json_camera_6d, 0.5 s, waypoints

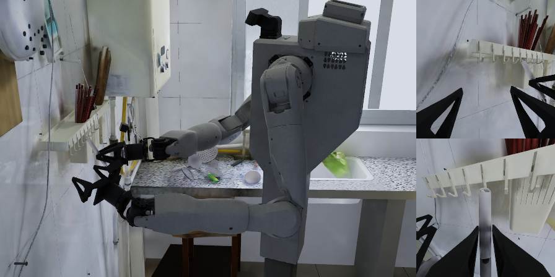R -365 57 1502, -97 9 -24, -26 -20 95, 26. L -371 110 1358, -81 -50 29, 48 -30 82, 89. Camera 1078, 0 -94 -34
{"right": {"position": [-0.365, 0.057, 1.502], "rotation": [-0.040, -0.975, -0.219, -0.258, -0.201, 0.945], "gripper": 0.026}, "left": {"position": [-0.371, 0.110, 1.358], "rotation": [0.330, -0.808, -0.488, 0.477, -0.304, 0.825], "gripper": 0.089}}

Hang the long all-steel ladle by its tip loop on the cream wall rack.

{"right": {"position": [-0.375, 0.063, 1.506], "rotation": [0.091, -0.971, -0.221, -0.275, -0.238, 0.931], "gripper": 0.000}, "left": {"position": [-0.371, 0.110, 1.358], "rotation": [0.330, -0.808, -0.488, 0.476, -0.304, 0.825], "gripper": 0.089}}
